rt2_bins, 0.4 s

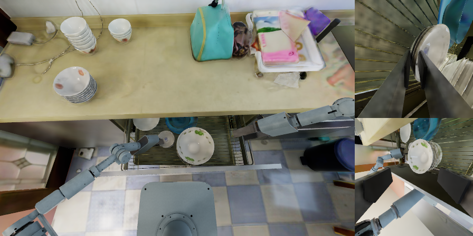R 466 -265 40, -6 69 -72, 6 -72 -70, 88. L 508 100 -276, 27 -56 -78, 35 -70 63, 13. Base. Head 0 68. Camera 304 0 643, 37 0 -93, 0 -100 0

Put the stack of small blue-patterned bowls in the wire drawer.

0 128 128 128 128 128 128 3 130 126 126 127 127 128 140 128 128 128 128 128
